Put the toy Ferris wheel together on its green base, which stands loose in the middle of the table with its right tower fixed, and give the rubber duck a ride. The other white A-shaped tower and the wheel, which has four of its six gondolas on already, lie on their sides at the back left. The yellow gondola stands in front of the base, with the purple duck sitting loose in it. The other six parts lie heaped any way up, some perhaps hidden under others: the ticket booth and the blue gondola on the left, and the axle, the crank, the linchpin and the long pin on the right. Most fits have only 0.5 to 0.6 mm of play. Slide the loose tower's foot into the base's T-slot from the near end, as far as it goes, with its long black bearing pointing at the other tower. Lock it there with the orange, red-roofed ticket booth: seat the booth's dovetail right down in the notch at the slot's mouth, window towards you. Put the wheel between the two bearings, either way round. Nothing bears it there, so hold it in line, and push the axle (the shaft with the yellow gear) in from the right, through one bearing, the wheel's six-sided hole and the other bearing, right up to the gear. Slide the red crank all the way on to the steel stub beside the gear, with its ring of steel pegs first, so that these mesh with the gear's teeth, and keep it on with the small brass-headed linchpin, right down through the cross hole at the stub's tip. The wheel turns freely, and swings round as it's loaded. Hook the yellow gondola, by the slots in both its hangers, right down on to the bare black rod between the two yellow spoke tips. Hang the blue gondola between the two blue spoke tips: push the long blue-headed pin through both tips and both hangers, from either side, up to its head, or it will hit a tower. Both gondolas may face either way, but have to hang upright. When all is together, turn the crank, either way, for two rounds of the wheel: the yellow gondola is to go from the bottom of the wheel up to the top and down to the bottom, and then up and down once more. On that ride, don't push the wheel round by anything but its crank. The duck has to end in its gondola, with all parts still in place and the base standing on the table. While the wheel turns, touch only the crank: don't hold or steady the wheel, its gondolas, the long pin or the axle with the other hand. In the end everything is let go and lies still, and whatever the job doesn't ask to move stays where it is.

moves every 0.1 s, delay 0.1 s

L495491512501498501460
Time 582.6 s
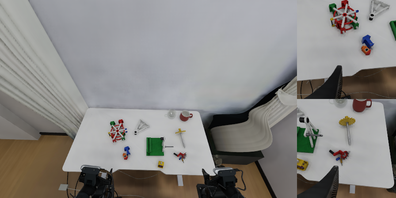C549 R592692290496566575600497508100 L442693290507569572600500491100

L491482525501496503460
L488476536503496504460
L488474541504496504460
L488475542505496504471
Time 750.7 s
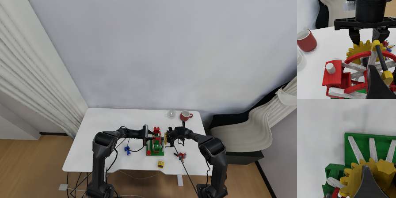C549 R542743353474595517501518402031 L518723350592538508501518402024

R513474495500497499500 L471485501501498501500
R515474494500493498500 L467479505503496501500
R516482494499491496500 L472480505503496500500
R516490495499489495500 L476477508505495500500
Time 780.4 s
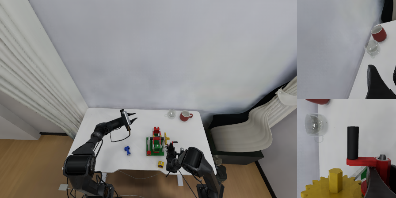C549 R549748341514562577502578437019 L483683369577527558538554425025

R497501500
R497501500
R495501500
R493501500
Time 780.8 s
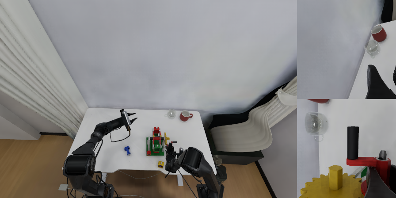C549 R548748341514562577502578437019 L483683369577527558538554425025

R493501500
R496501500
R498501500
R498501500
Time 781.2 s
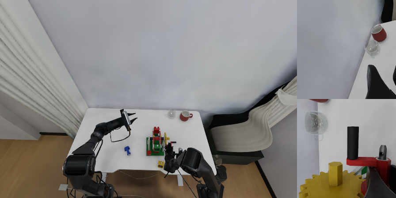C549 R546748341515562577502578437019 L483683369577527558538554425025

R498501500
R498501500
R498501500
R498501500
R498501500
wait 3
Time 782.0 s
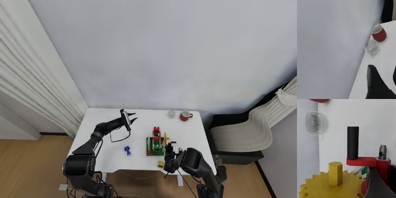C549 R546748341515562577502578437019 L483683369577527558538554425025

hold
hold
R498501500499500500514
R499501500499500500512
R499501500499500500509
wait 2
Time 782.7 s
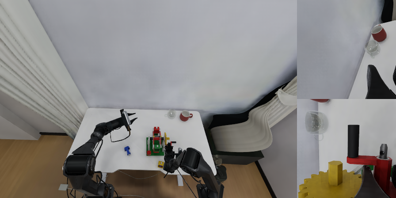C549 R546748341515562577503578437030 L483683369577527558538554425025

hold
R499493491
R498486482
R502478475498495498500
R508473471497491496500
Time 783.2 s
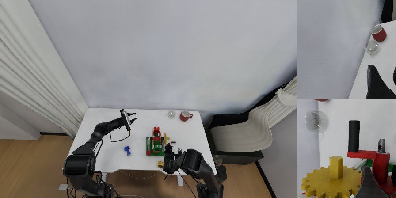C549 R544746339514562577503578437030 L483683369577527558538554425025

R520476477496487493500
R529481483495485491500
R530487487495482490500
R527491490495481489500
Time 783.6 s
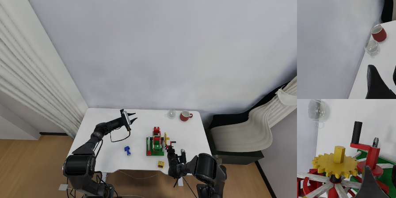C549 R547738331505565576519574435030 L483683369577527558538554425025

R523496492495480489500
R520500494494480489500
R518504497493480489500
R516506498493480489500
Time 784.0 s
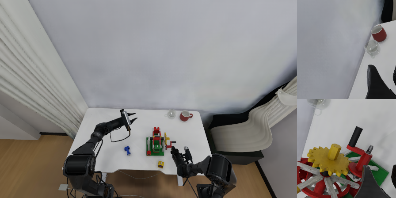C549 R552737330495570571541566437030 L483683369577527558538554425025

R516508499493481488500
R517510499493481488500
R518511500493481487500
R518512500493481487500
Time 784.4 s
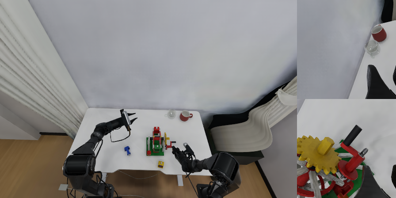C549 R555739330488577562562555444030 L483683369577527558538554425025

R518513498493481487500
R517513497493481488500
R517515496493481488500
R517516496493481487500
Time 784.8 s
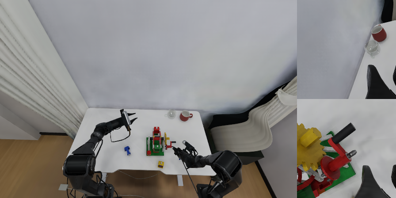C549 R560743331486584553580541456030 L483683369577527558538554425025

R517518494493482487500
R517518493493482487500
R518519492493482488500
R518519492493481488500
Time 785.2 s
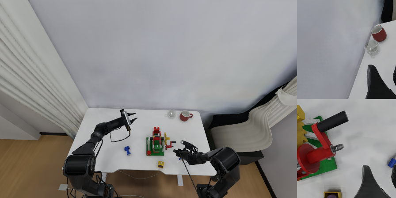C549 R564748329487589543593526473030 L483683369577527558538554425025

R517520491493481488500
R516520490493481489500
R517520489492481489500
R518520489492482490500
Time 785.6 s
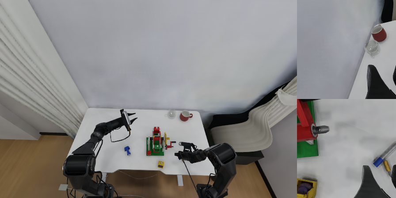C549 R568755327490594533599513495030 L483683369577527558538554425025

R514514491494488493500
R513511491495490494500
R512510491495491495500
R512511491495491495500
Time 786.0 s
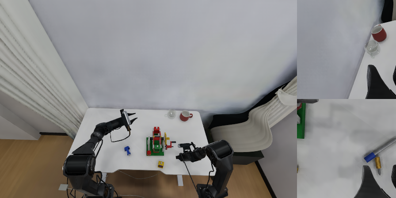C549 R572759325492597525599505511030 L483683369577527558538554425025

R511509492496493496500
R510507493496494496500
R510507493496495497500
R510507492496495497500
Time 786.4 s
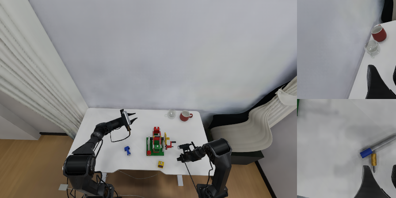C549 R574762324494598521597501522030 L483683369577527558538554425025

R510507492496496497500
R509506493497496497500
R507504494497498498500
R506502495
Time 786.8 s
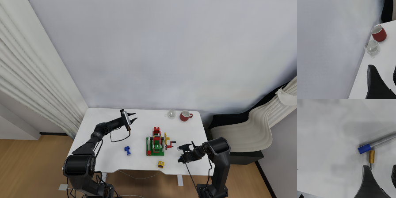C549 R575763323495598517595499531030 L483683369577527558538554425025

R505501495498503500500
R505501495499503500500
R504501495499503500500
R504501495499504500500
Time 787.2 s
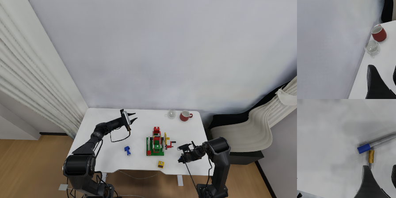C549 R576764323496598517595499532030 L483683369577527558538554425025

R505501494498504500500
R505501494498504500500
R504501494499504500500
R504501495499504500500
R504501495499504500500
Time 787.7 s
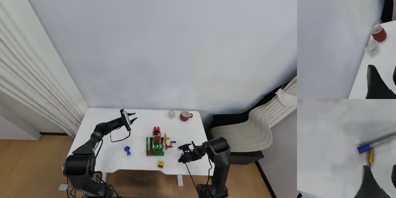C549 R576764323495598517595499532030 L483683369577527558538554425025

R504501494498503500500
R504501494498503500500
R504506496499504500487
R504510497499504500487
R503512498500504500494
R502507501501504501500
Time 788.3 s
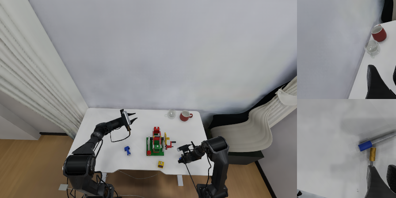C549 R576766322496599515595499532018 L483683369577527558538554425025

R502506502502504501500
R502506502501504501500
R502508502501503501500
R502508502501503501500
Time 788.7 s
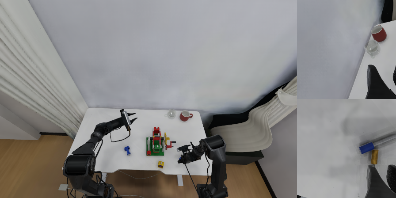C549 R576768323496599515595499531017 L483683369577527558538554425025

R502506501501503501500
R502503501501503501500
R503501500501503500500
R503500500501503500500
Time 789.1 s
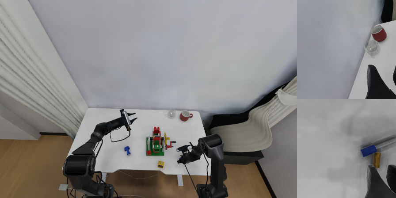C549 R575770323496599515595499532017 L483683369577527558538554425025

R503500500501504501500
R503500500501504501500
R503500500501504501500
R503500499501503500500
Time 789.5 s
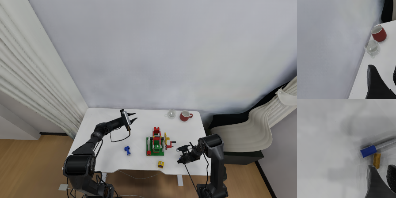C549 R575770323495599515595499532017 L483683369577527558538554425025

R503500499501503500500
R503500499501504500500
R503500499501504501500
R503500499501504501500
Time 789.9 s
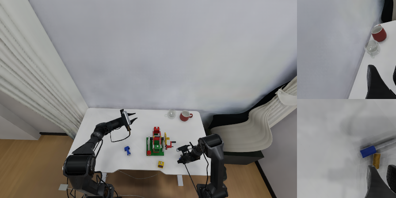C549 R576770323496599515595499532017 L483683369577527558538554425025

R503500499501504501500
R503500498500503500500
R503499498500503500500
R503500498500503500500
R503504498500503500500
R503508499500503500500
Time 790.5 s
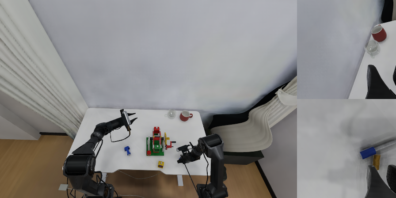C549 R575771324495599516595499532017 L483683369577527558538554425025

R502510500501503501500
R502509501501504501500
R502507501501504501500
R502506501501504501500
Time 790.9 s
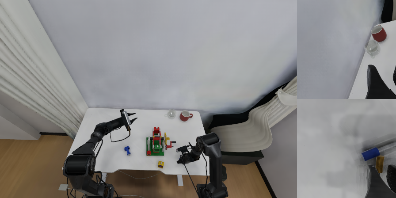C549 R575774323496599515595499532017 L483683369577527558538554425025

R502507501501503500500
R502506502501503500500
R503504501501503501500
R503501500501504501500
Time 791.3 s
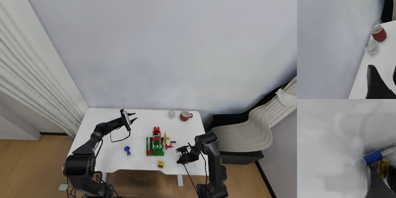C549 R575776324496599515595499532017 L483683369577527558538554425025

R503500500501504501500
R503500500501504500500
R503500500501503500500
R503500500501503500500
R503500500501503501500
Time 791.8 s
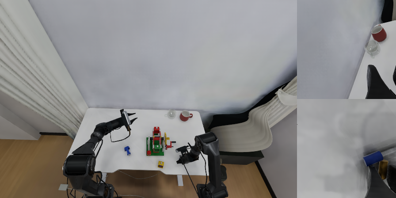C549 R575776324495599515595499532017 L483683369577527558538554425025

R503500500501504501500
R503500499501504500500
R503500500501504500500
R503500500501504500500
R503500500501504501500
R503500500501503501500
R503500500501503501483
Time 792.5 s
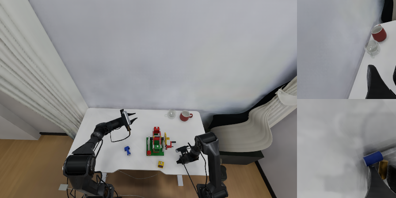C549 R575776324496599515595499532017 L483683369577527558538554425025

R503500500501504500483
R502500499501503500492
R502500499501503500492
R503500499501504500492
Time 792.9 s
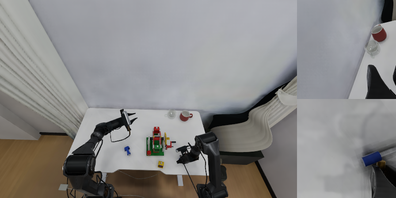C549 R575776324495599516595499532008 L483683369577527558538554425025

R503500499501504500492
R503500498501503501492
R503500498501503501492
R503500498500503500492
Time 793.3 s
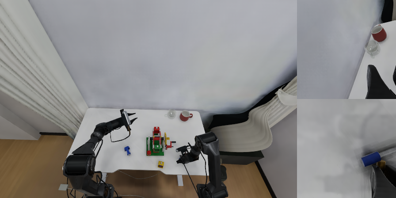C549 R575776325495599516595499531008 L483683369577527558538554425025

R502500498500503500492
R503500496500503500492
R503500497500504500492
R503500497500504500492
R503500497500503500492
R504500497500503500492
R504500497500504500492
R503500497500503500492
R503500497500503500492
R503496493500501500492
R502492490499498500492
R503492491500493500492
R505493491500488500492
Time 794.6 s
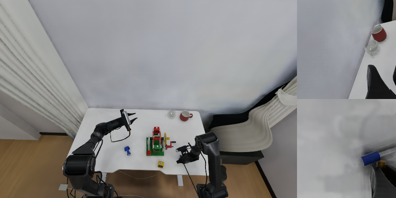C549 R575776325495598517594499533009 L483683369577527558538554425025

R506495491500483499492
R506496491500480499492
R506497491500478499492
R507497491499477500492
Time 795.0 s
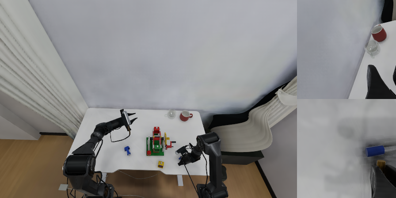C549 R576775323492599515585499553009 L483683369577527558538554425025

R506497492499477500492
R506497491499477499492
R506497492500477499492
R506497492500477499492
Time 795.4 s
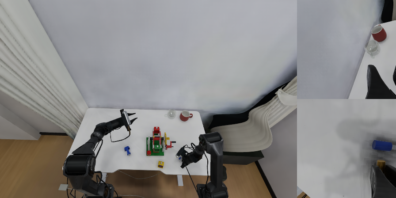C549 R576775322488599512567499574009 L483683369577527558538554425025

R506496493500477500492
R506497492500477500492
R506497493500477499492
R505497493500477499492
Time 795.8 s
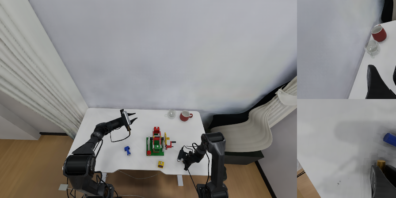C549 R577775320485599508543499590009 L483683369577527558538554425025

R505497493500478499492
R505497494500478499492
R506496495500479500492
R506496495500480500492
